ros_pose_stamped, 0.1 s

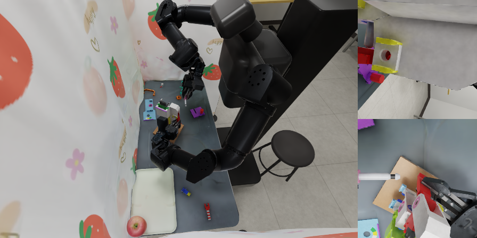R 220 -68 234, 30 19 -94, 95 -4 30, 15. L 275 41 134, -58 -77 -26, -82 55 18, 10. Camera 323 575 956, -5 -56 -83, -100 10 0
right_pose: {position: {x: 0.2198, y: -0.0678, z: 0.2342}, orientation: {x: 0.701, y: 0.690, z: 0.176, w: 0.038}}
right_gripper: {position: 0.0149}
left_pose: {position: {x: 0.2746, y: 0.0414, z: 0.1340}, orientation: {x: 0.419, y: -0.674, z: 0.221, w: 0.567}}
left_gripper: {position: 0.0104}

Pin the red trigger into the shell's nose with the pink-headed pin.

right_pose: {position: {x: 0.2199, y: -0.0678, z: 0.2342}, orientation: {x: 0.700, y: 0.691, z: 0.176, w: 0.038}}
right_gripper: {position: 0.0000}
left_pose: {position: {x: 0.2774, y: 0.0400, z: 0.1340}, orientation: {x: 0.421, y: -0.673, z: 0.221, w: 0.566}}
left_gripper: {position: 0.0000}
